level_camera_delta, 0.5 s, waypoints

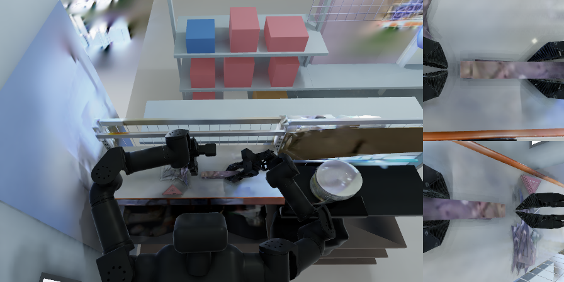R 58 1143 565, -77 64 0, 0 0 100, 28. L -94 1104 565, 14 99 0, 0 0 -100, 4. Camera 1154, -1 83 56, 100 2 0

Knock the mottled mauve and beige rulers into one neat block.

R501501500500500500517 L500507501500500500499
